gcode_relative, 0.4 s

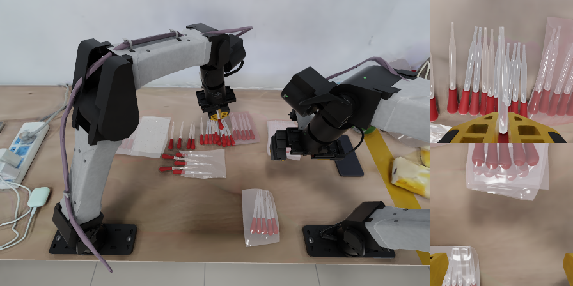R 181 -198 115, 17 -1 -99, 0 -100 1, 93. L 343 3 78, 1 -8 -100, 22 -97 8, 6. Camera -79 1 562, 55 2 -83, 1 -100 -2

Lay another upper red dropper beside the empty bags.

T1 G91 G1 X0.0 Y0.0 Z0.0 A0.0 B0.0 C0.0 S94.0
T2 G91 G1 X2.5 Y54.9 Z-12.6 A1.8 B-1.4 C-5.3 S1.5
